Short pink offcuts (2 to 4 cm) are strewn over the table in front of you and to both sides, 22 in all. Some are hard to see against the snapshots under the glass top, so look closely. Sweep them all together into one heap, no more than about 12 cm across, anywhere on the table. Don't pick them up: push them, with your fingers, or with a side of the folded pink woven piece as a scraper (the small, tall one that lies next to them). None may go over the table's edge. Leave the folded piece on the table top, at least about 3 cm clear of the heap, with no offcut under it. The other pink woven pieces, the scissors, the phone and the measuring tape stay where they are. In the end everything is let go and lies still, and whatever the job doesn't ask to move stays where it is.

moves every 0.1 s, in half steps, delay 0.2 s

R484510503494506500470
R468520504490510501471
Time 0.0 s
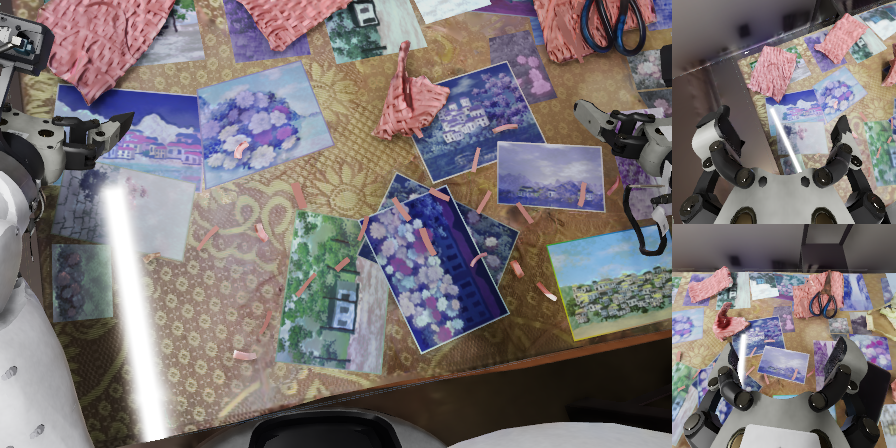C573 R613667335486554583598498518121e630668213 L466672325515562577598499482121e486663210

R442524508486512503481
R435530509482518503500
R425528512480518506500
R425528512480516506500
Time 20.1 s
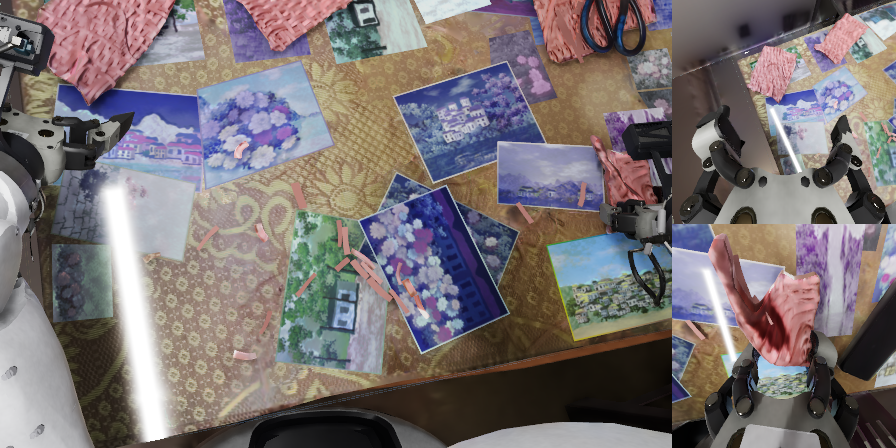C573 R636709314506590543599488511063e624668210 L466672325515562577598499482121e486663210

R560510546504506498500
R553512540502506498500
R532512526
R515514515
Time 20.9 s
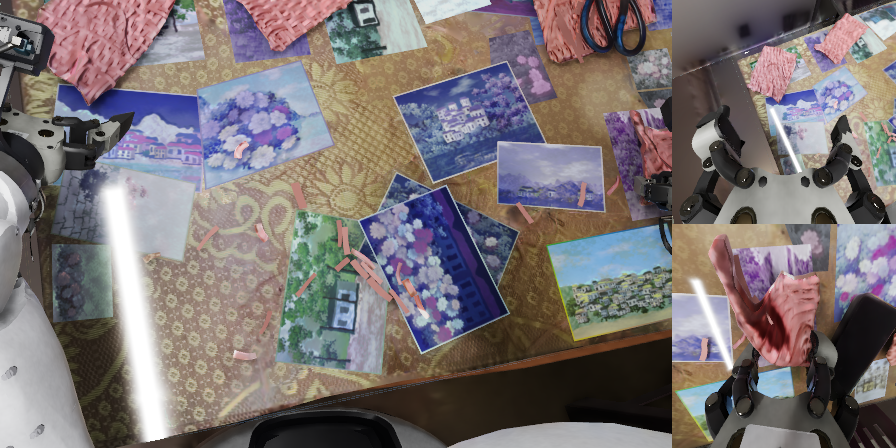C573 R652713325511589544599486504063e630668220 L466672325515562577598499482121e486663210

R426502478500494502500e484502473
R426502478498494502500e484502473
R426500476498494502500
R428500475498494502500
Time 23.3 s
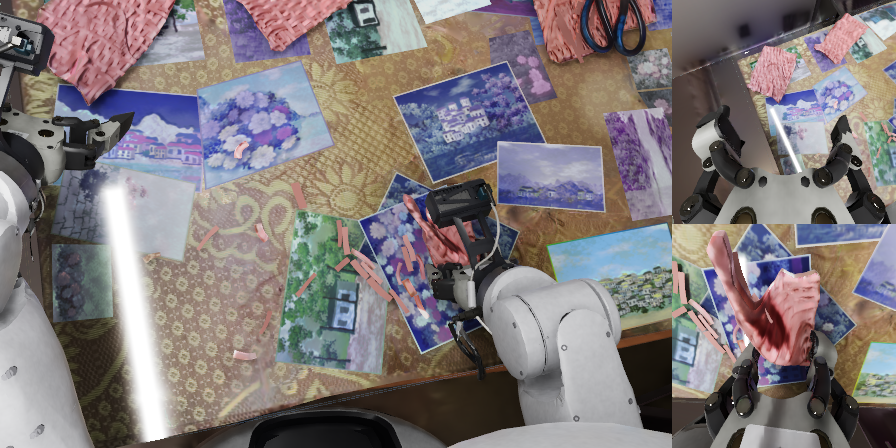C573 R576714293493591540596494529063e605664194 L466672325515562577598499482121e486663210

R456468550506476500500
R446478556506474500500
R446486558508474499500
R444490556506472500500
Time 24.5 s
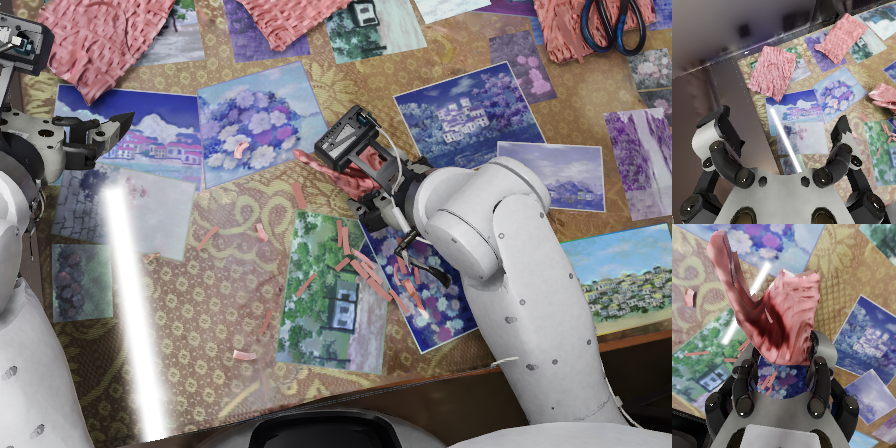C573 R548709317474589537567489574063e602666226 L466672325515562577598499482121e486663210

R444486556508472499500
R446488554506472498500
R444488554506472498500e496464583
R442486557506472500500e497456585
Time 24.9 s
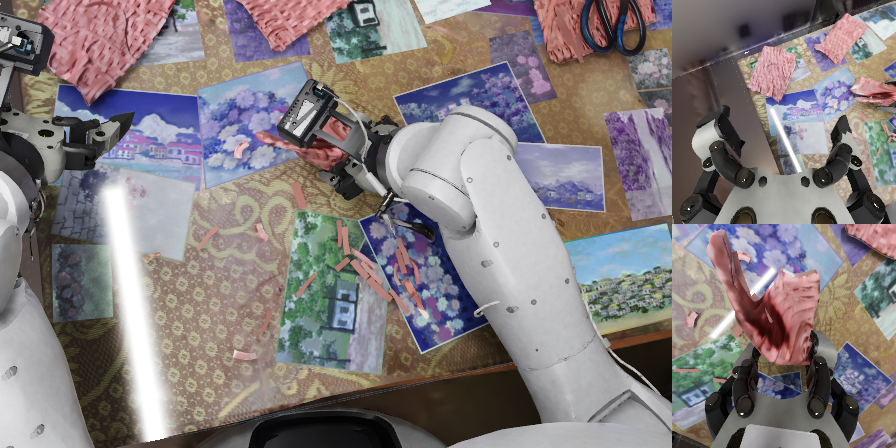C573 R538709327468589534550485585063e600662240 L466672325515562577598499482121e486663210

R452488556508472497500
R473490538506484498500
R472494530504488500500
R468502529504484500500
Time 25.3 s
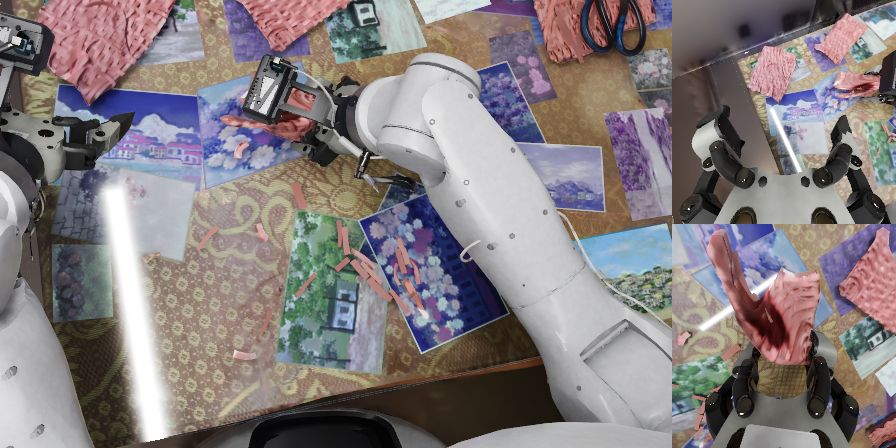C573 R529709335463588530534483592063e599655254 L466672325515562577598499482121e486663210

R470502528504484498500
R476498526504488498500e491460543
R480496522504490500500e495464537
R488496521504492498500
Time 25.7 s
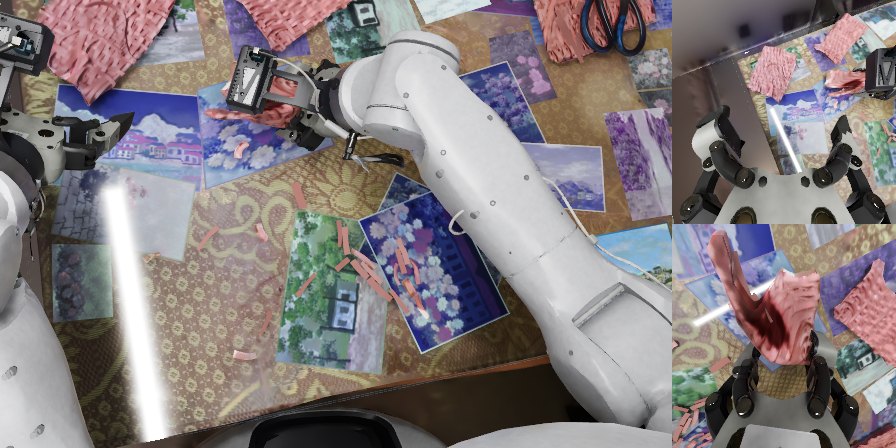C573 R523710340460588527524482595063e596648262 L466672325515562577598499482121e486663210

R491500517502494498500
R489494511
R490496507
R490502505
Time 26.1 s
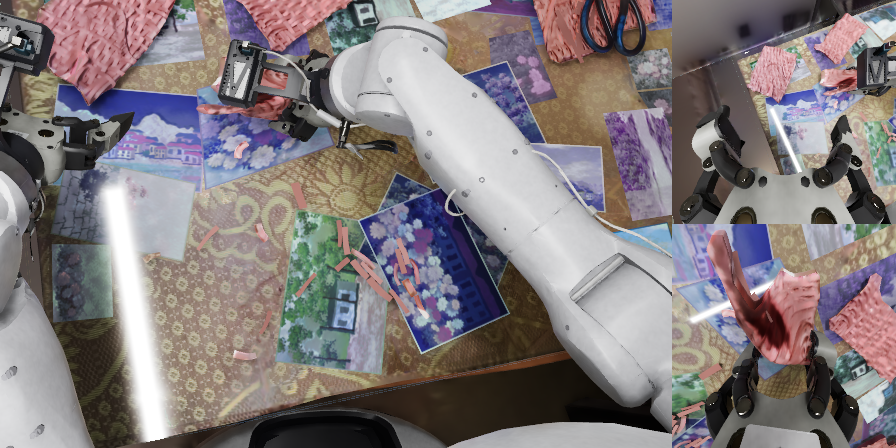C573 R521711343460588525520481596063e594642267 L466672325515562577598499482121e486663210

R492506507504496500500
R494504506
R496498504
R498498502e505494508
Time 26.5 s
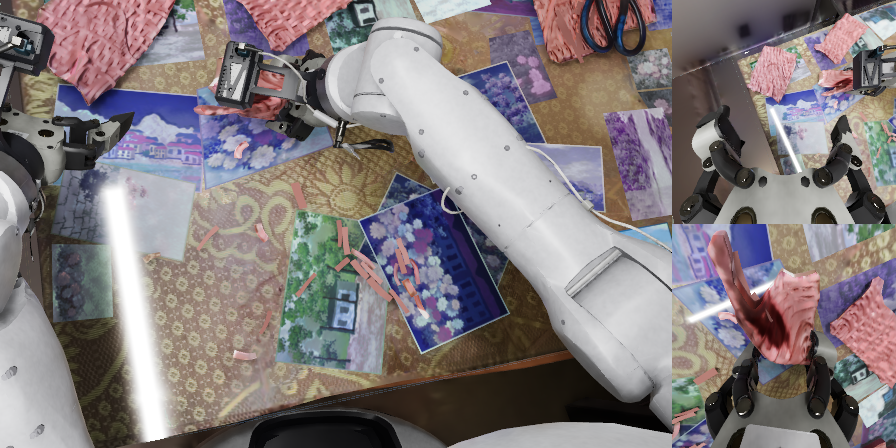C573 R520713344459588525518480596063e593641268 L466672325515562577598499482121e486663210

R498498502e505494508
R502498506
R502498506
R502498504
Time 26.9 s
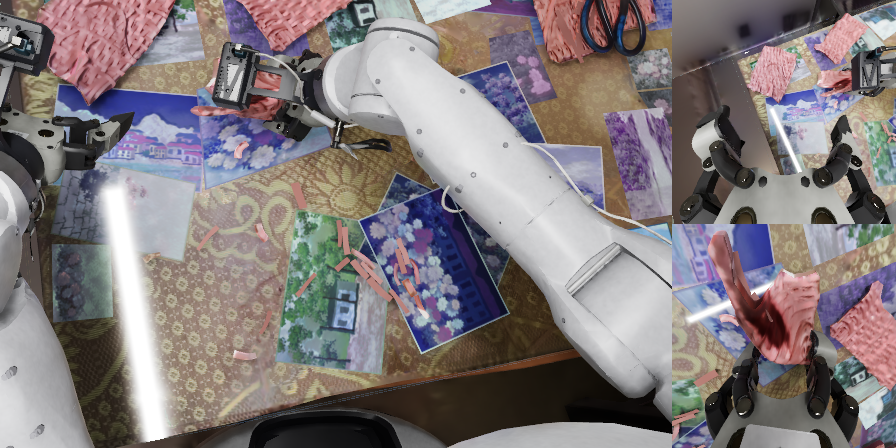C573 R519713344459588525518480596063e593640268 L466672325515562577598499482121e486663210

hold
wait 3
R499498482500492502500
R497498466500484502500
R502502444502474502500
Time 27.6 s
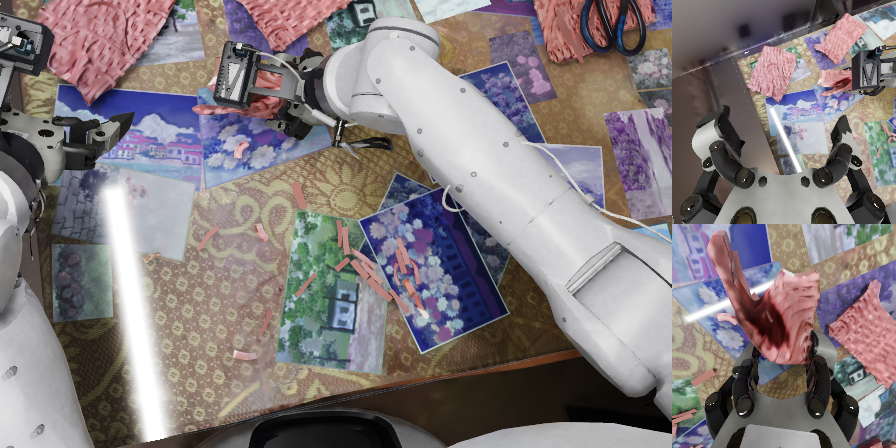C573 R519713344459588526517479596063e593639269 L466672325515562577598499482121e486663210

R505502431502466500500
R511504429502462500500
R513502433502462502500e564518499
R517502434502462502500e569508509
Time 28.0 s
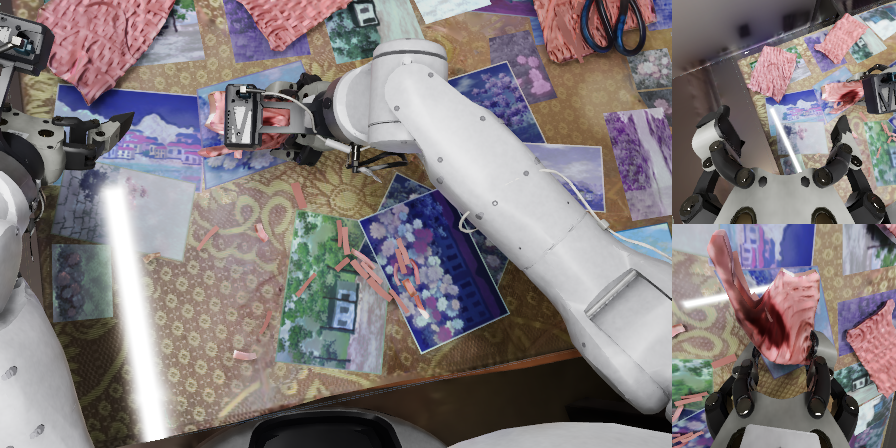C573 R520712333455587518496478597063e602647265 L466672325515562577598499482121e486663210

R530504442504462500500
R532500445502462500500
R534502443502462500500
R540502445502462500500e571470531
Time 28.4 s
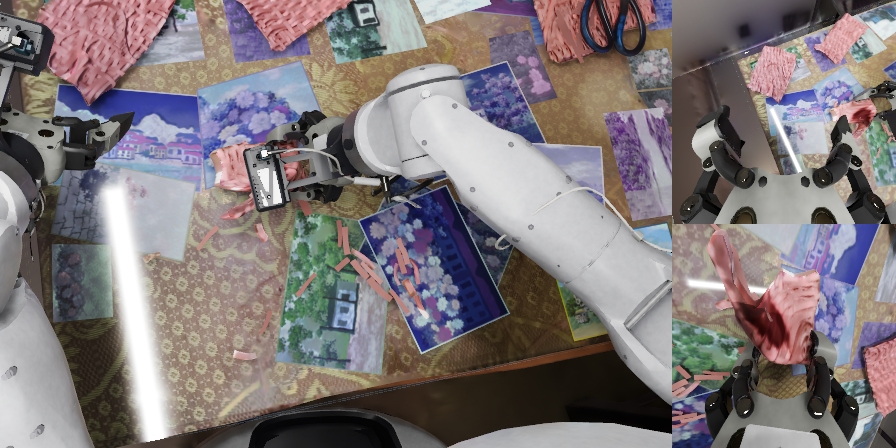C573 R523712320450586506470477593063e614649266 L466672325515562577598499482121e486663210

R548500448502462498500e573450542
R559502457504466496500
R557502457502468498500
R559500457500470498500e554450526
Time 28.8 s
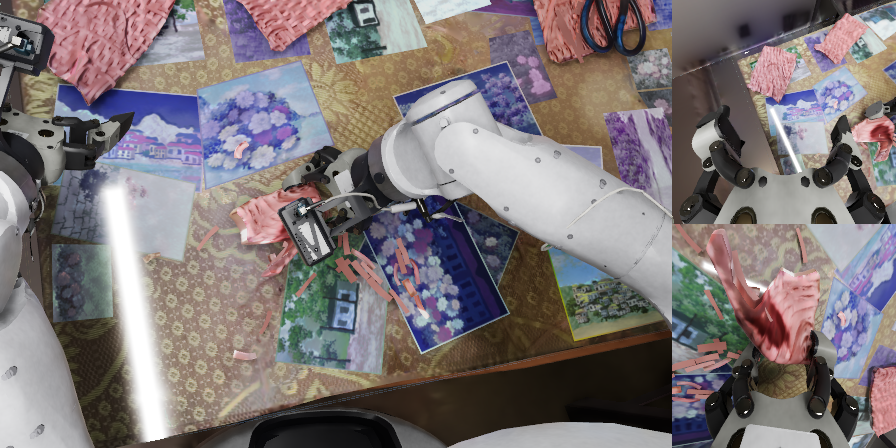C573 R531712307449586492447476581063e627644270 L466672325515562577598499482121e486663210

R563500461502472496500
R558502471502476496500
R546500474500482498500
R521484492502494498500e517462517
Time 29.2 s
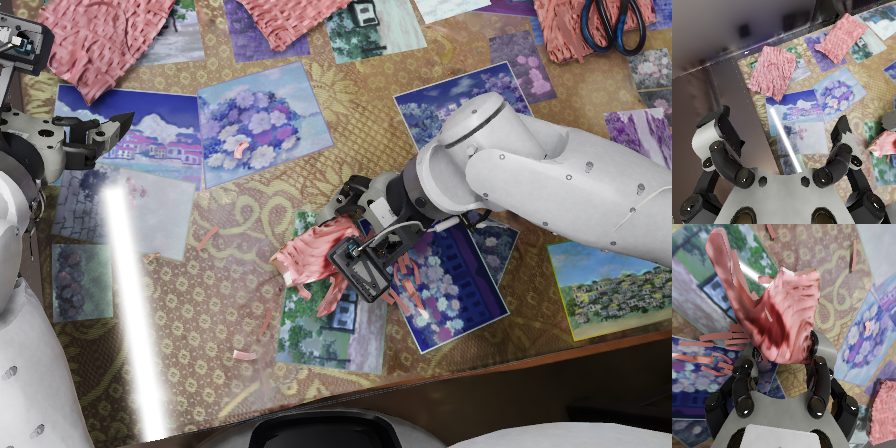C573 R541712298453586482431476568063e637636274 L466672325515562577598499482121e486663210

R496470502500502500500e506462520
R461468517502512500500
R438478523502522500500
R431482513498522502500
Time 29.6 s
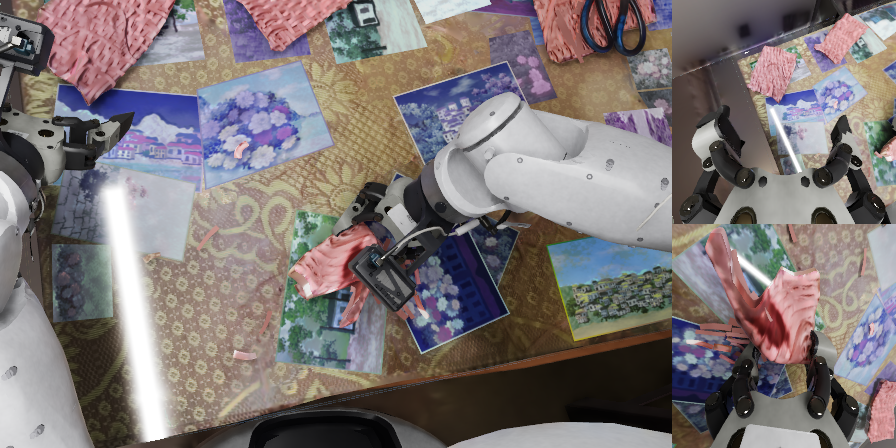C573 R544709297454587481429477567063e640630277 L466672325515562577598499482121e486663210

R431492511498522502500e449488520
R427498518498524500500e441484521
R433498521502520498500
R429496520500522500500
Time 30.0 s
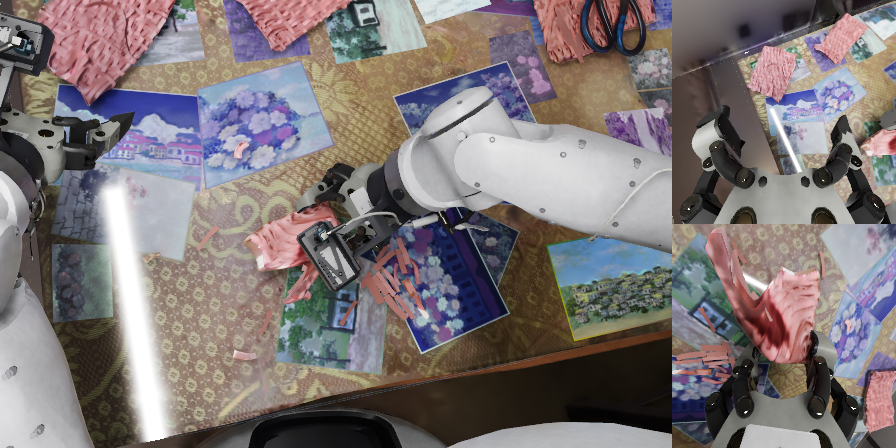C573 R532707302451587489443478579063e632630279 L466672325515562577598499482121e486663210

R425496516498524502500
R427496514498522502500
R427498512498522500500
R423498514498524500500
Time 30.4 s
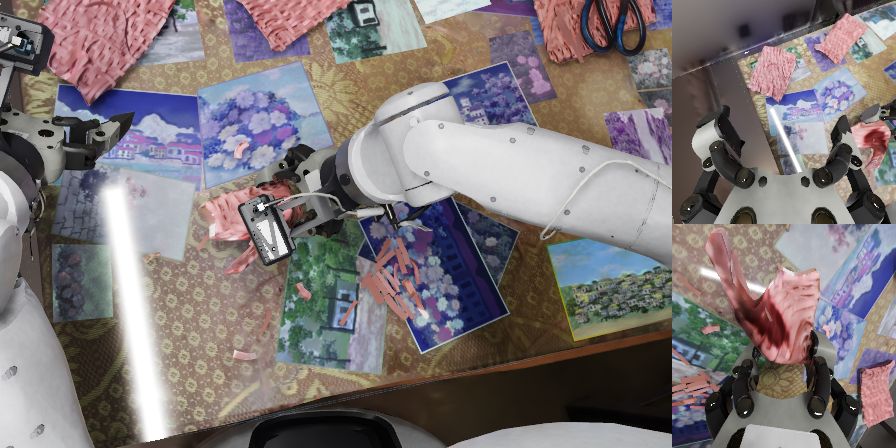C573 R519707307451587498457478588063e620631280 L466672325515562577598499482121e486663210

R425496512498522502500
R429506512498522502500
R429518514498522502500
R436520507498518500500
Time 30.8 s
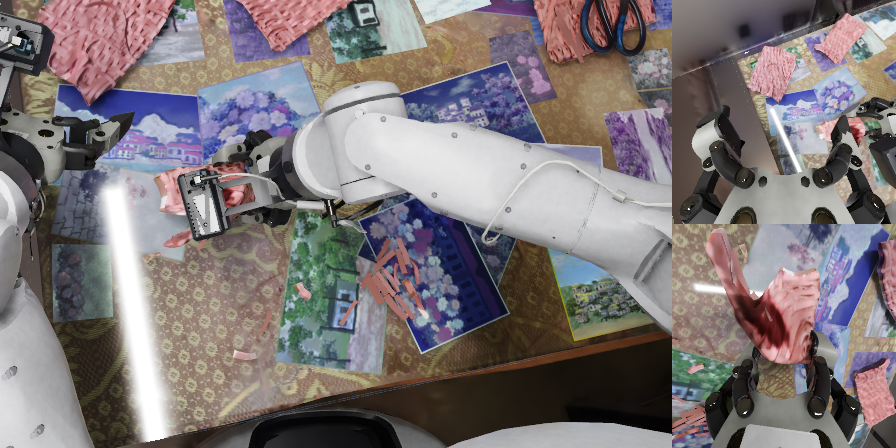C573 R506707312452587507473478594063e606632278 L466672325515562577598499482121e486663210

R458518499498510500500
R478520496
R498514480500492502500
R507506461500482502500
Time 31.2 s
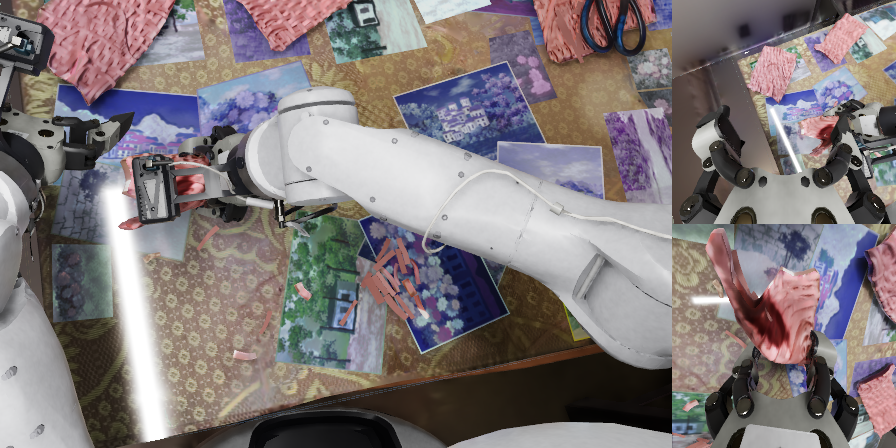C573 R496711315453587512484478596063e594633274 L466672325515562577598499482121e486663210

R514500449500468502500
R520502448502462500500
R523498458504460502500
R523498464502460502500
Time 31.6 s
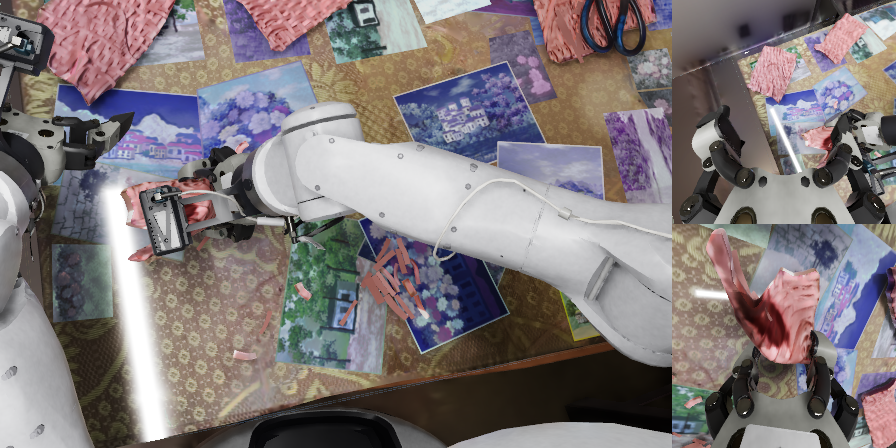C573 R498713307450587504469478592063e598634275 L466672325515562577598499482121e486663210

R522500472502462500500
R520498474502462500500
R520498476502460500500
R521500480500460500500
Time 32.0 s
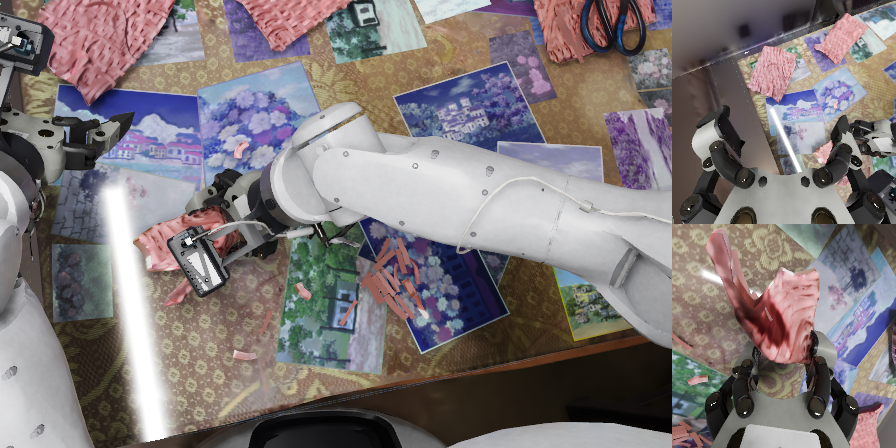C573 R502712299450586490444476579063e602631277 L466672325515562577598499482121e486663210

R521500484500460498500
R523500482502460498500
R525500484502462498500e473454512
R529500486500460496500e467452509
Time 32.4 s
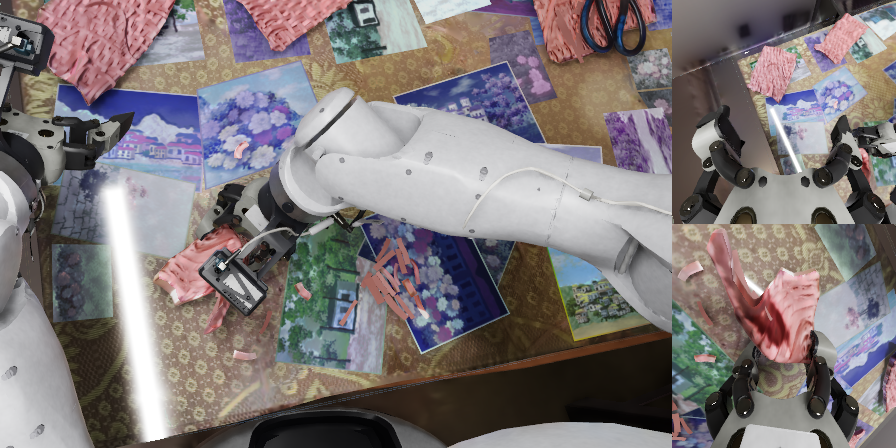C573 R507712294455586476423476559063e600627279 L466672325515562577598499482121e486663210

R536500493504460494500
R536500493504460496500
R546500492502460494500
R556500496504460494500
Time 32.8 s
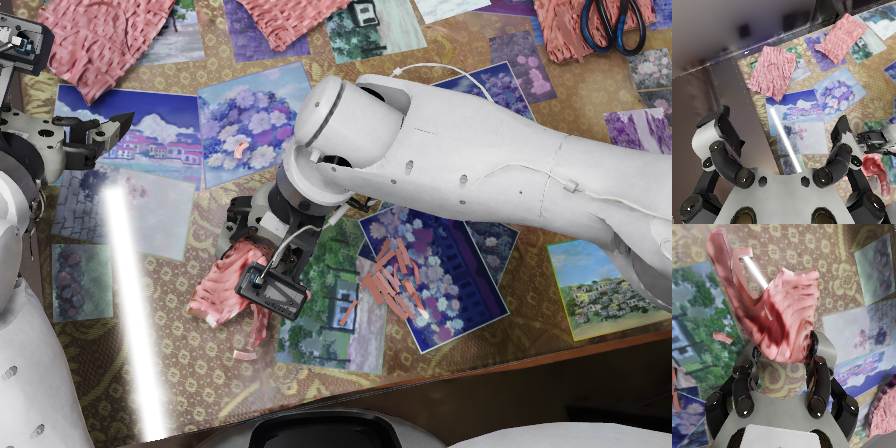C573 R512713291463586465411478539063e595620281 L466672325515562577598499482121e486663210

R564500501504468494500
R571500505502474494500
R573500510502486494500
R573500514502496496500
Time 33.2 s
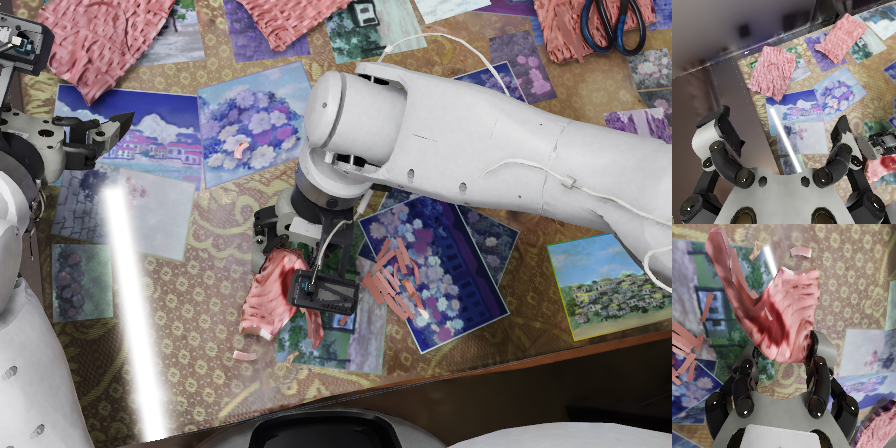C573 R525713290478588457402481510063e595615282 L466672325515562577598499482121e486663210

R563500513500504498500
R555500514500510500500
R525484506500510500500
R500468500500508500500
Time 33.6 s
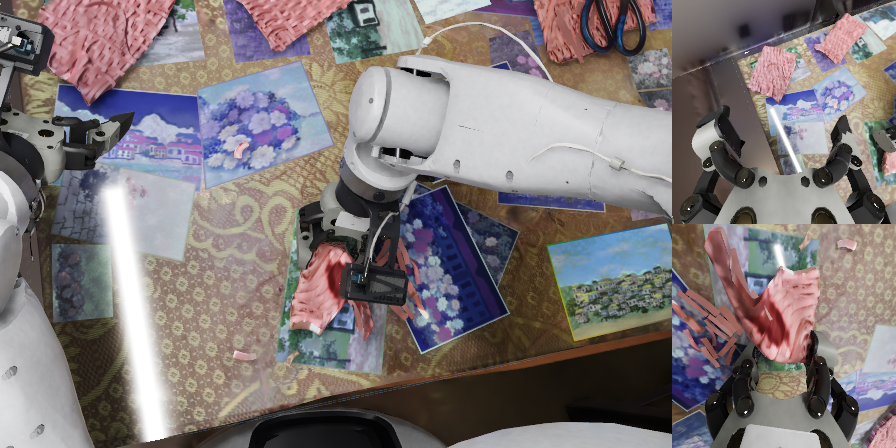C573 R538713292481589458402483508063e603611285 L466672325515562577598499482121e486663210

R457466489498510504500
R436476483498516504500
R434484479498516504500
R432492473498516504500e471500494
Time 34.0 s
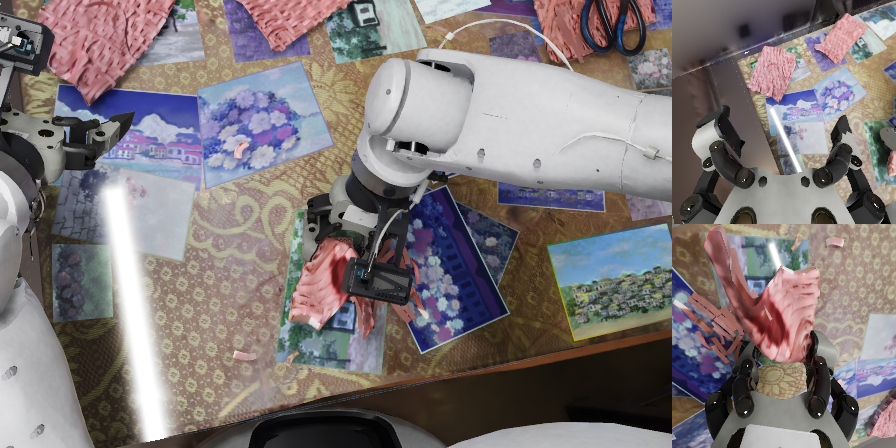C573 R536708293477589460403482517063e607608287 L466672325515562577598499482121e486663210

R428498474498518504500e465502493
R434498477500514504500
R434498477500516504500
R432498475498518504500
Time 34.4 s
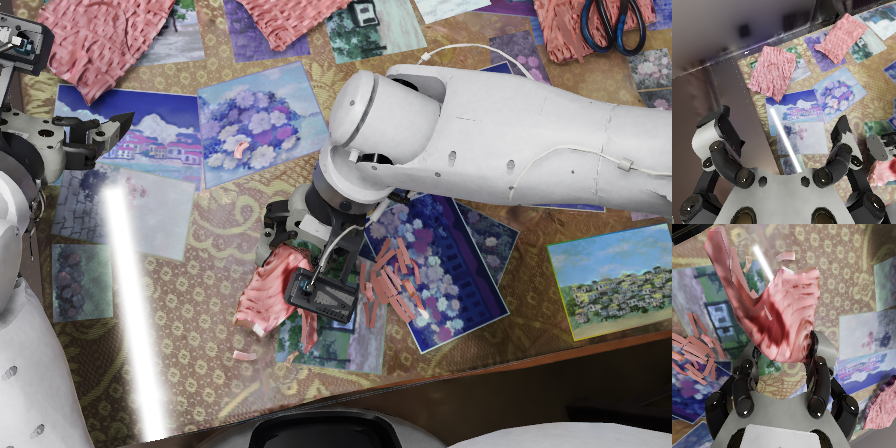C573 R524707289470588463406480529063e602609286 L466672325515562577598499482121e486663210

R438498475496514504500
R456498479498508502500e473502492
R467506485498508502500e475500492
R473512490
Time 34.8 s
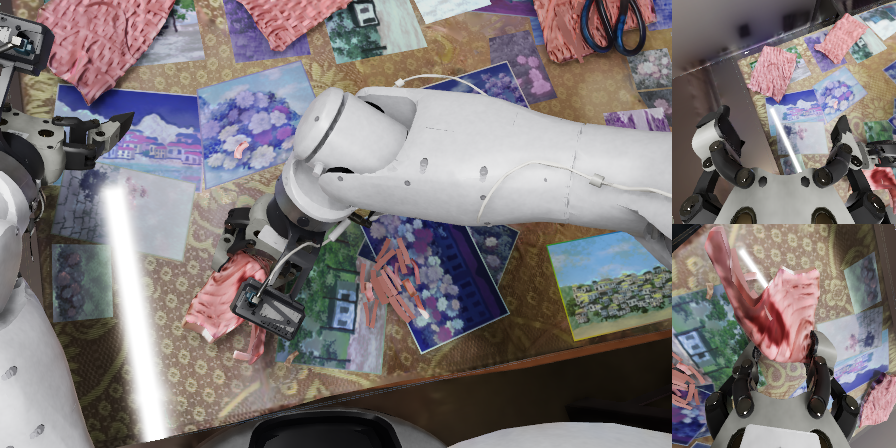C573 R510707286463587467411478541063e598613283 L466672325515562577598499482121e486663210

R477514492500506502500
R479512488
R481508487498504502500
R483506489
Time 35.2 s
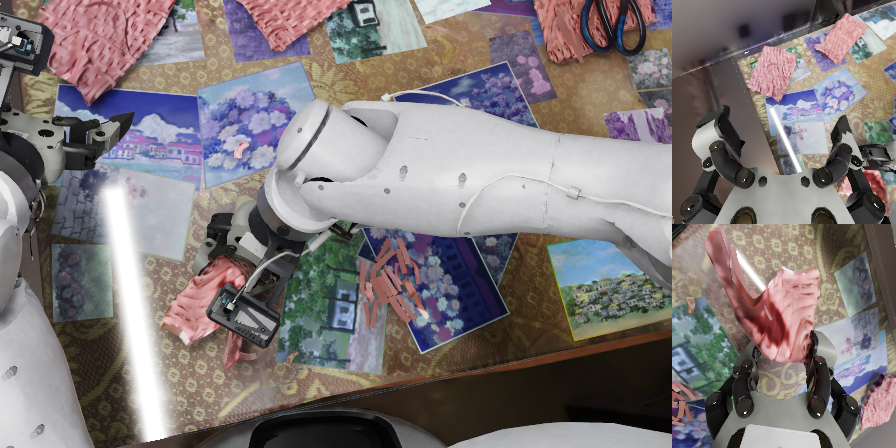C573 R506709285461587470413477544063e594614282 L466672325515562577598499482121e486663210

R487508489
R491510493
R493514492
R496512494
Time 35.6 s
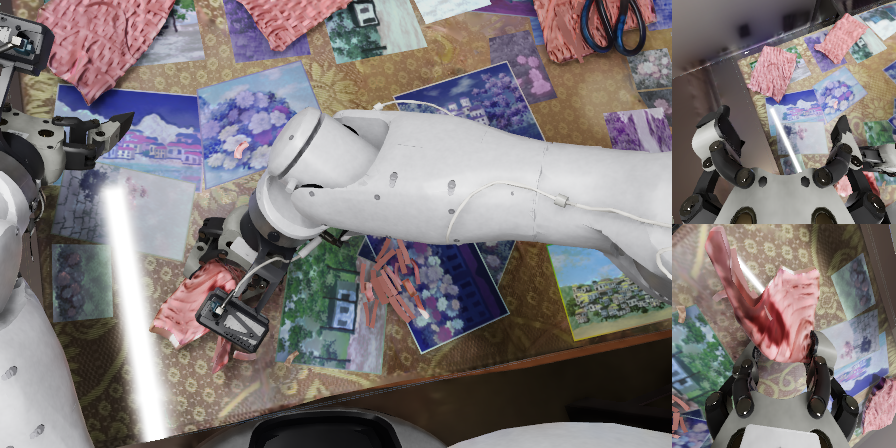C573 R504710284460587470415476546063e593616281 L466672325515562577598499482121e486663210

R495506492
R498500494
R498500494
R498500494
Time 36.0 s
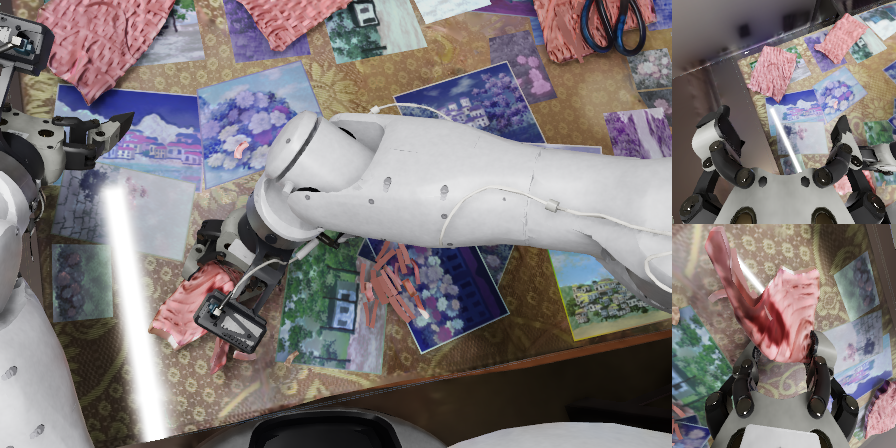C573 R503712284460587470415476546063e592617280 L466672325515562577598499482121e486663210

R498500496
R498500496
R498500496
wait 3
R518502497500496500500
R536502493500490498500
R558502494500478496500
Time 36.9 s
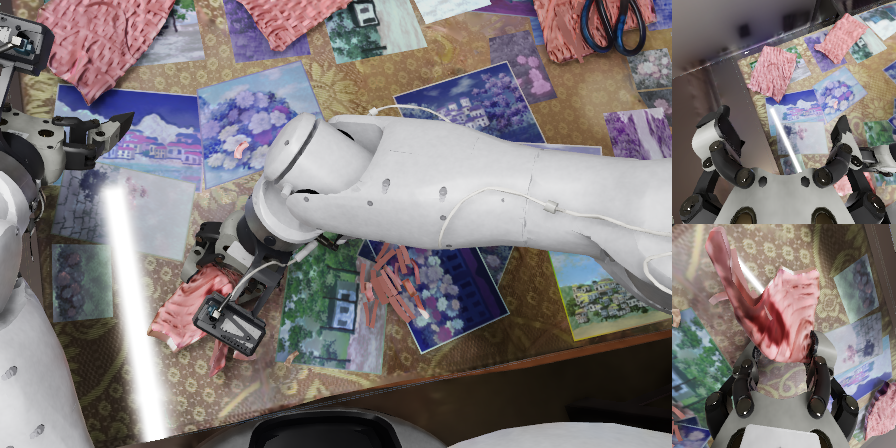C573 R503712283460586469414476545063e592617280 L466672325515562577598499482121e486663210

R570502493502468496500
R562502497502464496500
R552504500502462494500
R540504503503462492500
